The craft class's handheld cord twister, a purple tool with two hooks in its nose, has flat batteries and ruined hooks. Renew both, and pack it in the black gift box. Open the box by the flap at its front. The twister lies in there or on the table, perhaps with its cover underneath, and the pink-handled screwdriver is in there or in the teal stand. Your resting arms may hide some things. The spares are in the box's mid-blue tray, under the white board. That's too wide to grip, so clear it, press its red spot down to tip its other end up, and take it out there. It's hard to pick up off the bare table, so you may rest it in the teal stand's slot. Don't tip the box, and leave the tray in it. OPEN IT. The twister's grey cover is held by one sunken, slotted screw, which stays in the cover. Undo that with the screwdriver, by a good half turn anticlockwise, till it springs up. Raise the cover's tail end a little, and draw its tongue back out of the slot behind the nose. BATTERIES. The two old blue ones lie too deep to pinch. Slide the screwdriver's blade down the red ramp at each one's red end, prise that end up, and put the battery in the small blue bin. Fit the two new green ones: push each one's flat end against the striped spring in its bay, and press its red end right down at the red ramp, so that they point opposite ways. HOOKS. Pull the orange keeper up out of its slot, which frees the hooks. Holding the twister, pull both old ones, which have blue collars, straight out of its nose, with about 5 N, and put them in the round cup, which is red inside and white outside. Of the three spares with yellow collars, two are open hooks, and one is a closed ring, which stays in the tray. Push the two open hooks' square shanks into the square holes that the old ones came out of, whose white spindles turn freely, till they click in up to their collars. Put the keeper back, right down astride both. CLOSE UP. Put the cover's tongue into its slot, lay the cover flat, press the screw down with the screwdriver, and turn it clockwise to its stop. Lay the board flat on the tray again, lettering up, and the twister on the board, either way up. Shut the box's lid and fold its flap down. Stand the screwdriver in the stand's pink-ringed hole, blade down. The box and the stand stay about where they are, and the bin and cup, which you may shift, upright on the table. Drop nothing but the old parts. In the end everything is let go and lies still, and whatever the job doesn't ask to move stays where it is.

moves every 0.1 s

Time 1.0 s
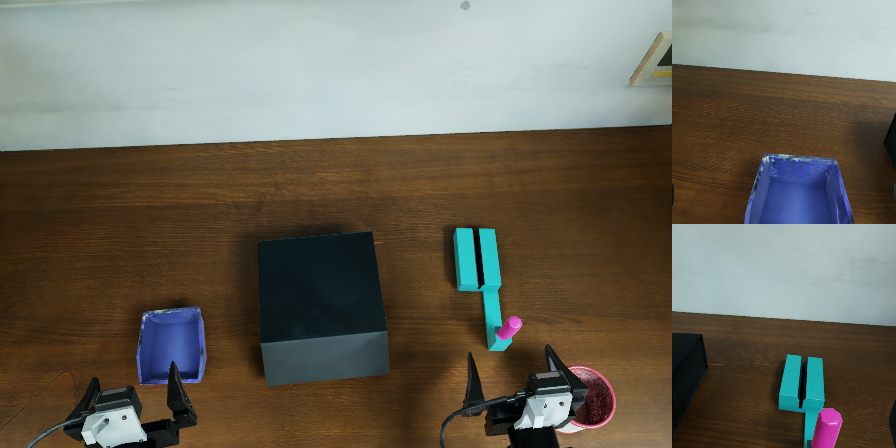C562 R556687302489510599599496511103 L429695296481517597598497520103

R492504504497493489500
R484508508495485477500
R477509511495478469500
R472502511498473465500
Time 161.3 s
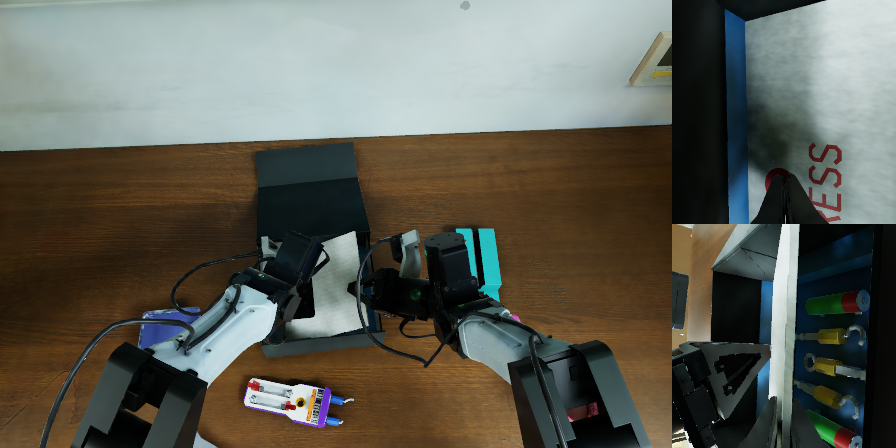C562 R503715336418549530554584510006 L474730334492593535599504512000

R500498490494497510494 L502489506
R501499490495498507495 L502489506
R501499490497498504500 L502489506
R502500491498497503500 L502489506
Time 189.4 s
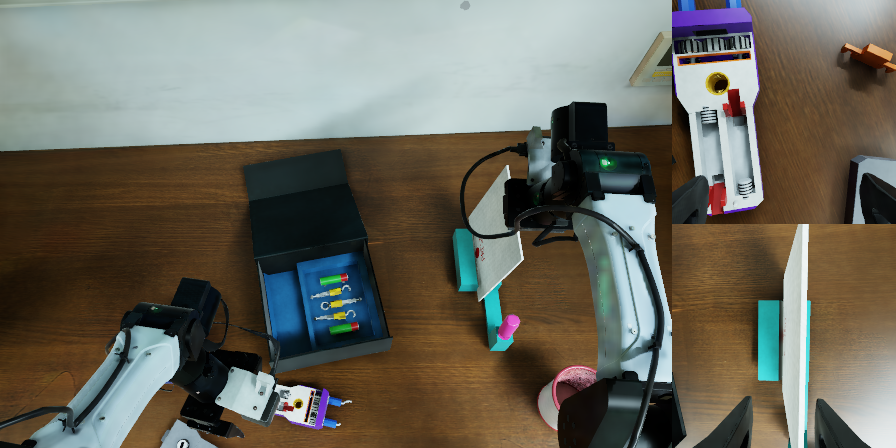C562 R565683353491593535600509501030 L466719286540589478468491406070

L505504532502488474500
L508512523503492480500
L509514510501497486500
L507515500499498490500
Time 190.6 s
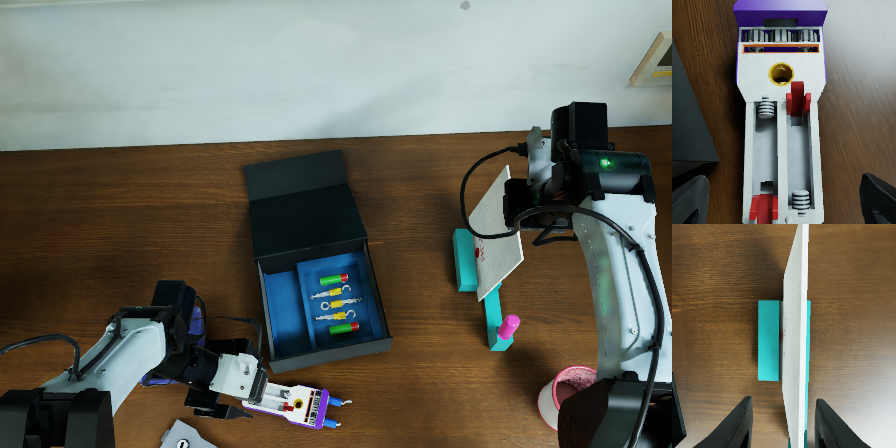C562 R565683353491593535600509501030 L467727295561578486479499402070

L501498501
hold
hold
hold
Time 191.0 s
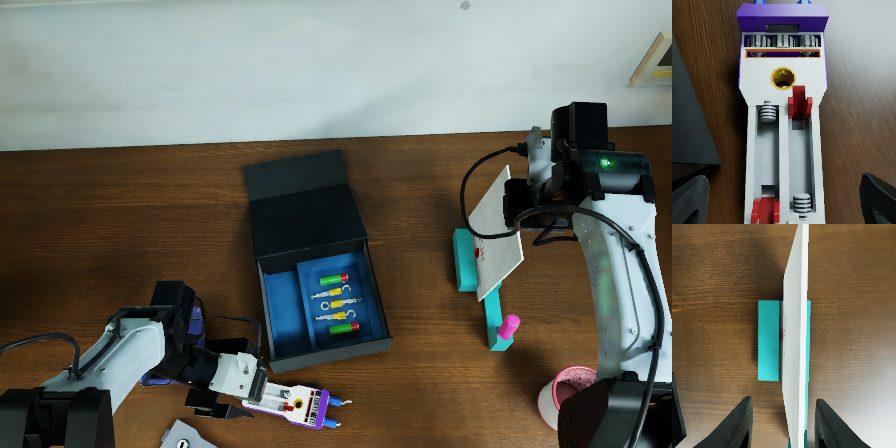C562 R565683353491593535600509501030 L468727295563577486479500402070

hold
L499506501
L498512501
L498515500
L498512497
L499510495
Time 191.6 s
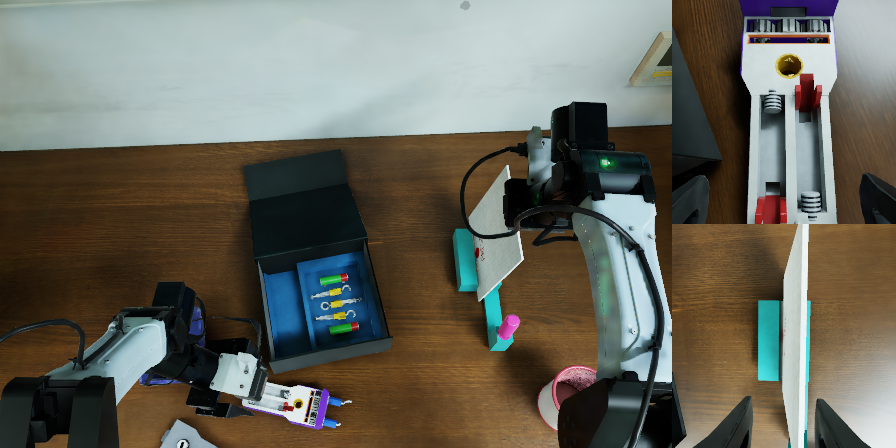C562 R565683353491593535600509501030 L467730296563577487479500402070

L498510496
L498511496
L498512496
L498512496
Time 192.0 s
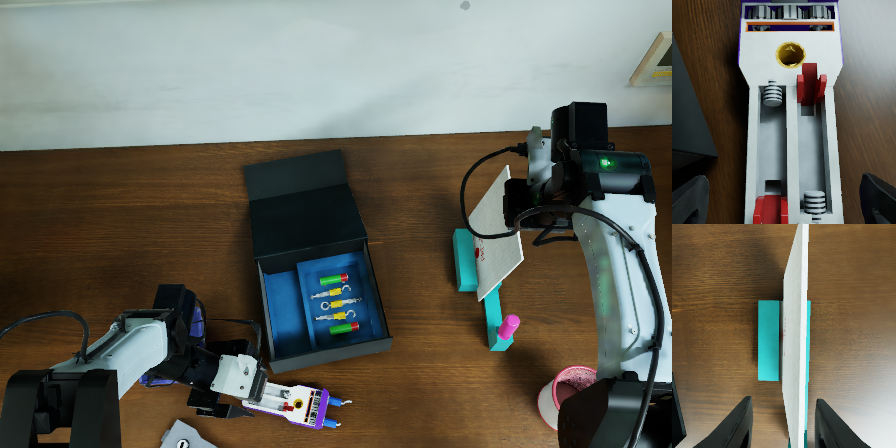C562 R565683353491593535600509501030 L467732296563577487479500402070

L498510495
L499507495
L499505496
L499504496
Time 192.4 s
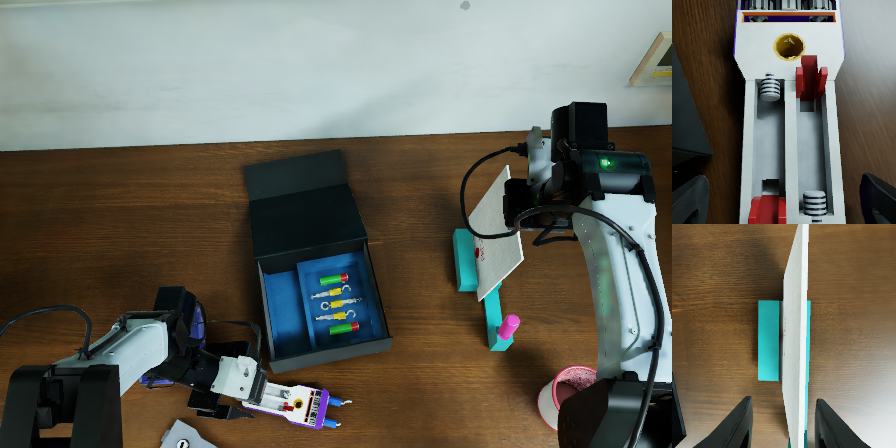C562 R565683353491593535600509501030 L467734296563577487479500402070

L499504496
L499503496
L499503497
L499502498
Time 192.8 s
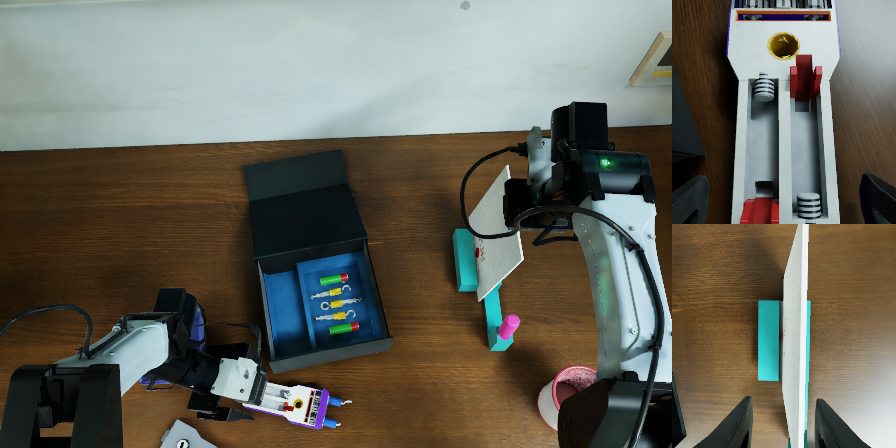C562 R565683353491593535600509501030 L467734295563576486479499402070

hold
hold
hold
hold
R490491483500486500495 L499501500500500501460
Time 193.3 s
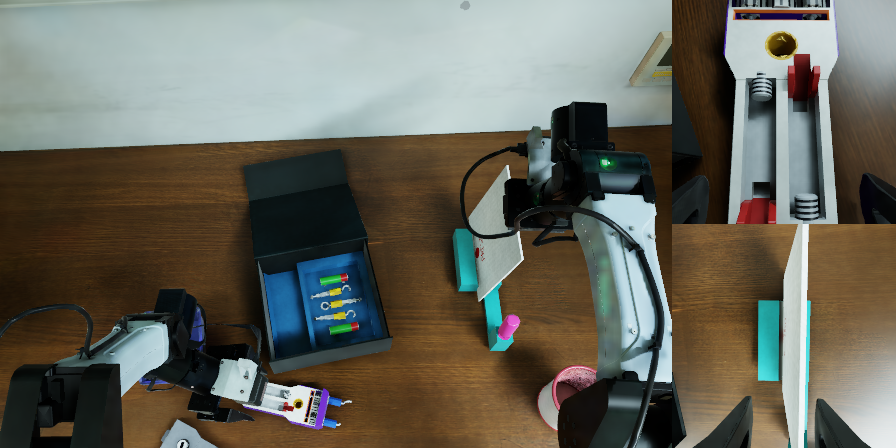C562 R565683352491593535600509502029 L467735295563576486479499402060

R480482465500472501495 L500501500500500501460
R472486451502461502500 L500500500500500501481
R468495449505456504500 L500500500500500501487
R469515453504458504500 L500500500500500501487
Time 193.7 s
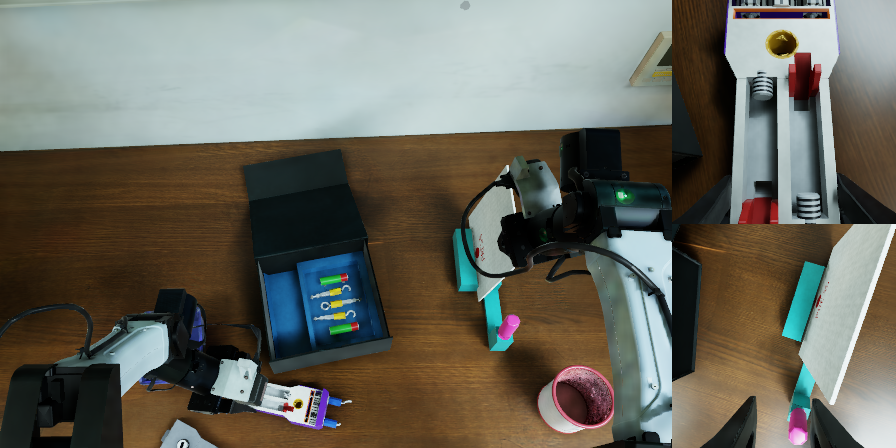C562 R557679336479593531593510535026 L467735295563577486479499402044

R471529460504460504500 L500500500500500501487
R473538462505462505500
R473539460506463506500
R471538458508463507500 L504493497500498501490
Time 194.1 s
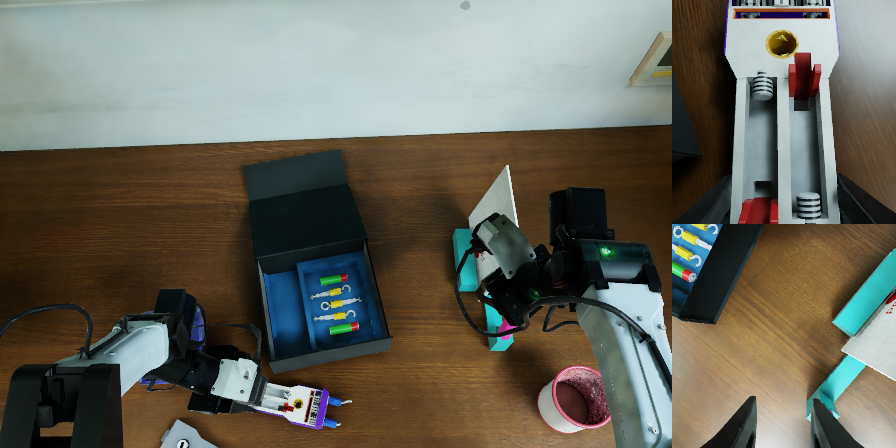C562 R550691322465590525574511566026 L467735295563577486479499402044

R471537457509463507500 L508486495500497501490
R470539455511462508500 L522486487500493501490
R469541453512462509500 L536488482501490499490
R467542451513462510500 L545490476498487498490
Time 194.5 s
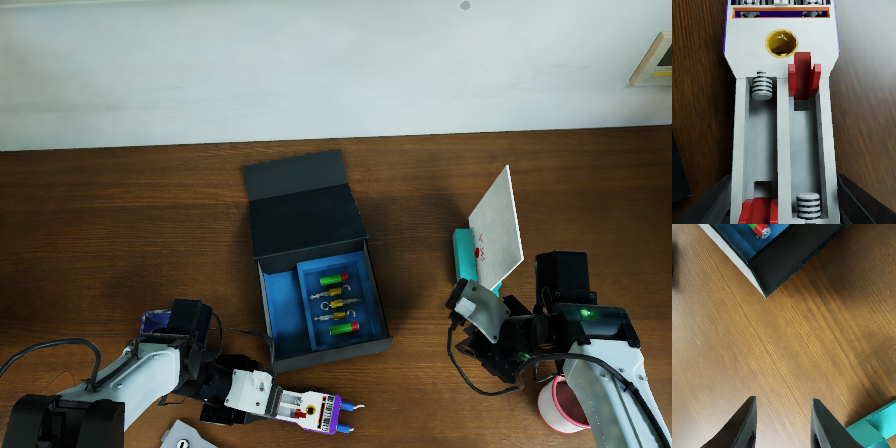C562 R543705307451585520546505589026 L473733291561579493483504402044

R467541451514462511500 L546491473495484497490
R466540450516463512500 L544491473493482497490
R465540449517463513500 L542491474492481497490
R467534457514469512500 L531498482492484497490
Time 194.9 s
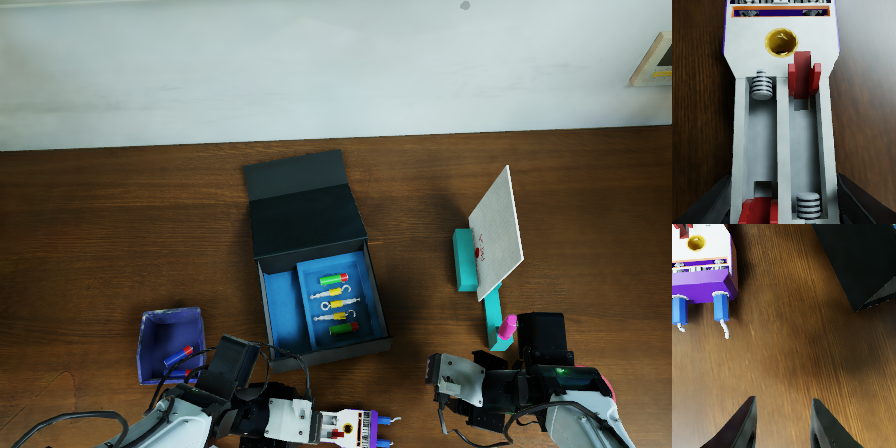C562 R535720291438577515513491599026 L487734283561579501494506400044

R470528465511475510500 L520505490492487497490
R474520479506484508500 L510504496493491498490
R476518486500491506500 L505502497495495499490
R484512490496496505500 L502501497496497499490
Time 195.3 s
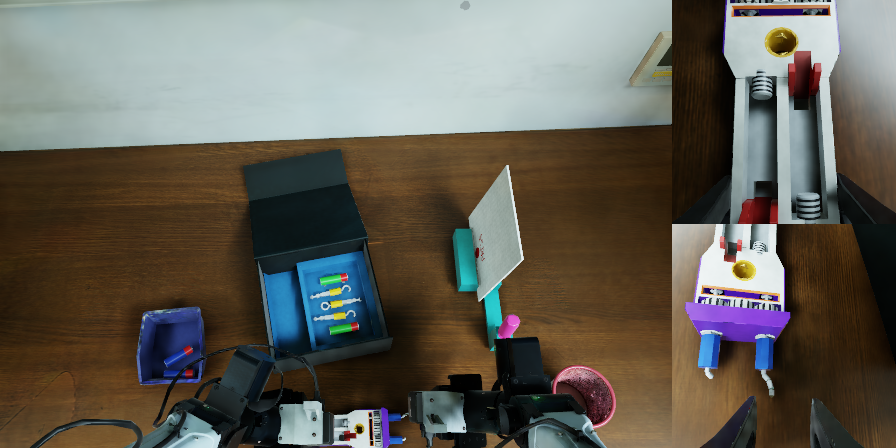C562 R528726287432572514496477597026 L491735281562578503503502400044

R490509488492499504500 L502501498497498499490
R494506490492500503500 L502501498
R495505491493500503500 L502501498
R495505492493500503500 L501500498
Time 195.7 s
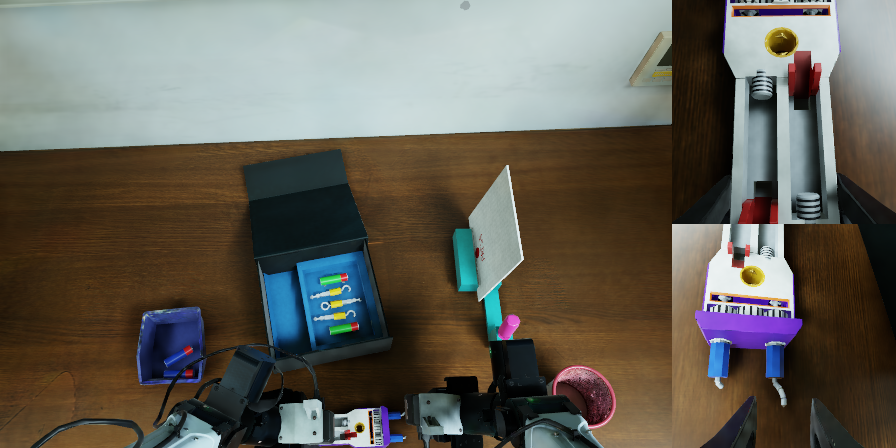C562 R527726286432572513496479598026 L491735281563578503504500400044

R496505492494499503500 L501500497
R496504493495499502500 L501500498
R497502496497500502500 L501501498
R498501497 L501501498
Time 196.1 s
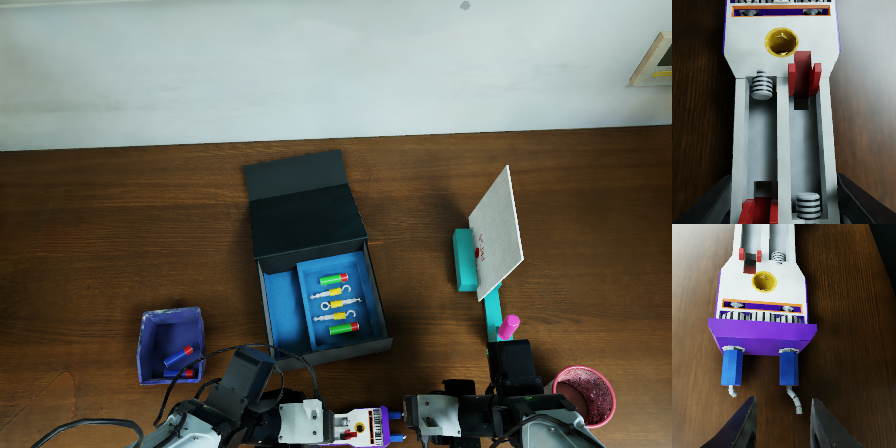C562 R526727284430571509496483599026 L491735281563578503505500400044

L501500498
L501500498
L501500498
L501500498
R499503502500499499500 L501500498
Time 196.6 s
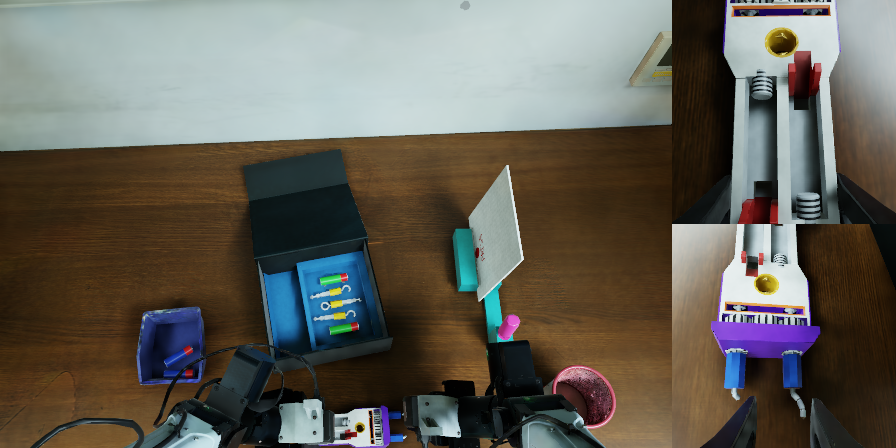C562 R526728284430571509497484599026 L491735282563578503505500400044

R497505503500498499500 L501500498
R496506504 L501500498
R496504507501498500500 L501500498
R496504507 L501500498
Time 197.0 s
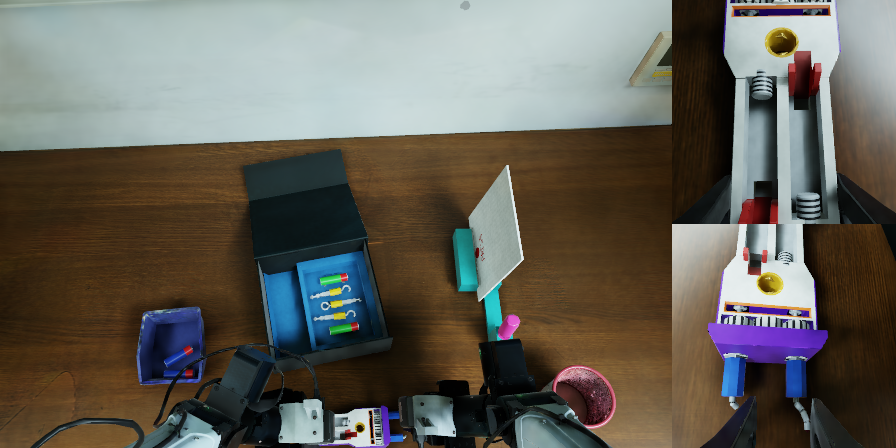C562 R524730284429571506494485599026 L491735281563578503505500400044

R496503508501498499500 L500500498
R497500508
R499498508
R500497508
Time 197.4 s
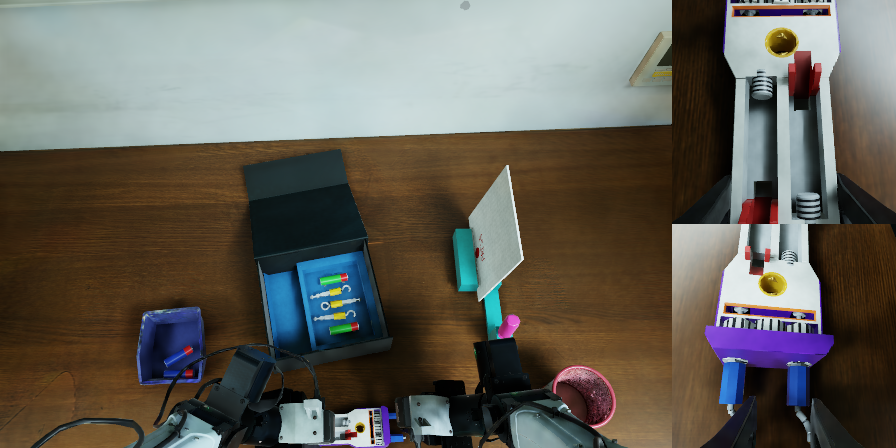C562 R524731284429571505493486599026 L491735281563578503505500400044

R500497509
R500497508
R500497509
R501497508
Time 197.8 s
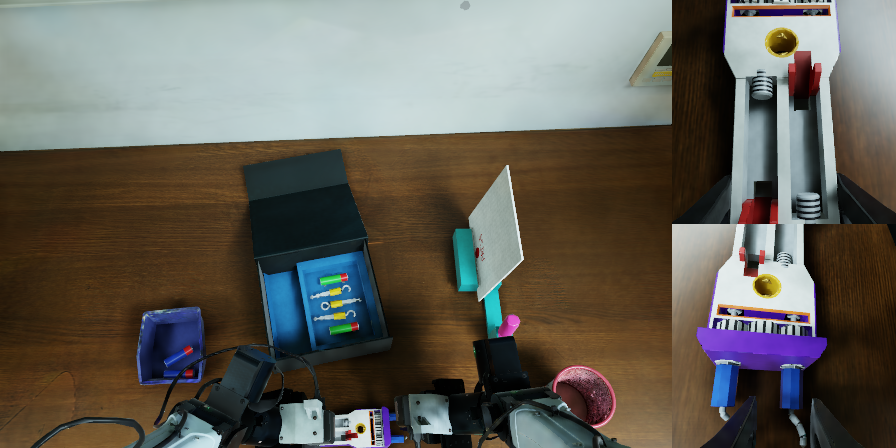C562 R523731284429571505492486599026 L491735281563578503504500400044

R501498506
R501499503
R501500502
hold
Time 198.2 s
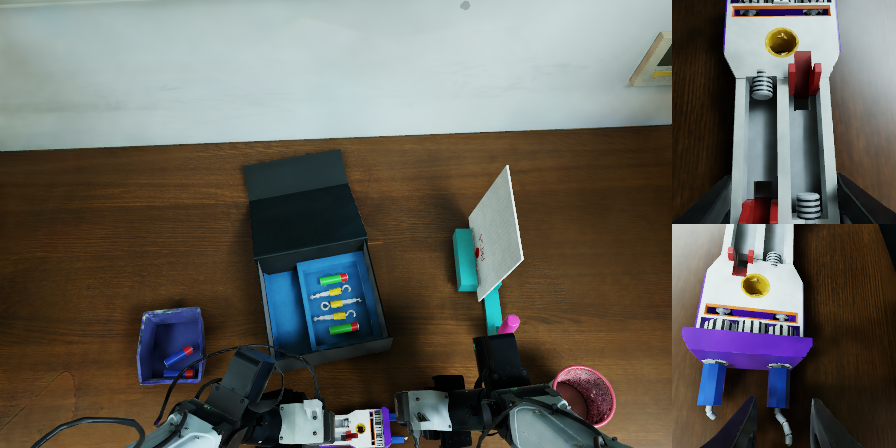C562 R523731286430571506492484598026 L491735281563577502504500400044

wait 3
R501502495499500500500
R501505490497500500500
R500507489
R499509489
R497510489497500500500
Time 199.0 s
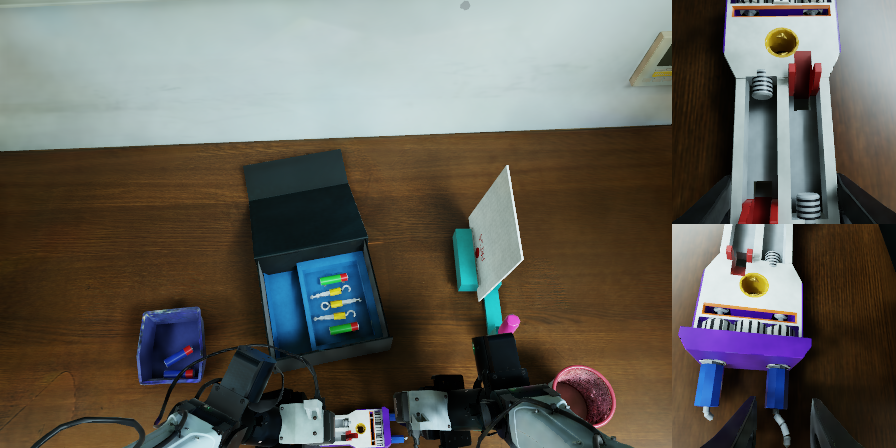C562 R523731286430571506492483598026 L491735281563577502504500400044

R497511489496501500500
R497511489496501500500
R498511488496502500500
R498509491497501500500
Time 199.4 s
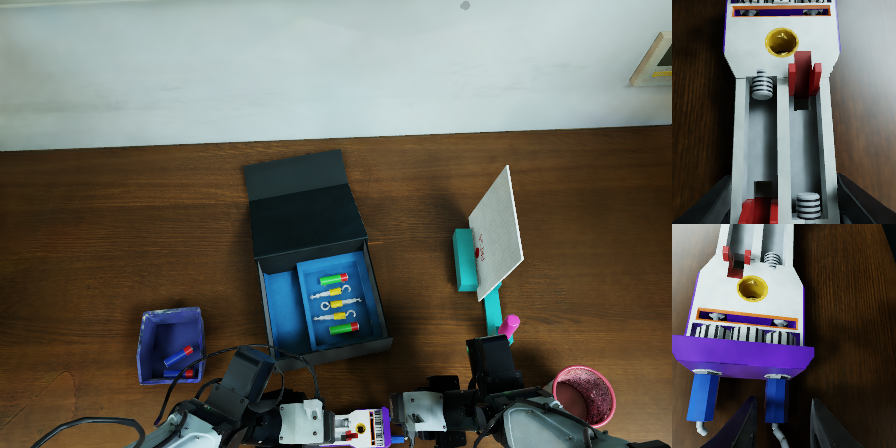C562 R522732286430571507492483598026 L491735281563577502504500400044

R499507494497501500500
R498506497498501500500
R498503500
R498503499500501500500
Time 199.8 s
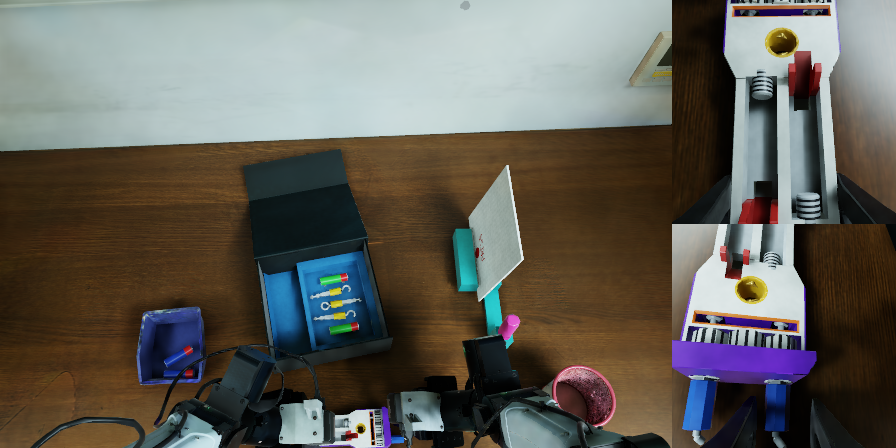C562 R521733286430571506492484598026 L491735281563577502504500400044

R499502499
R500502498
R501503497
R501503497
R501502497
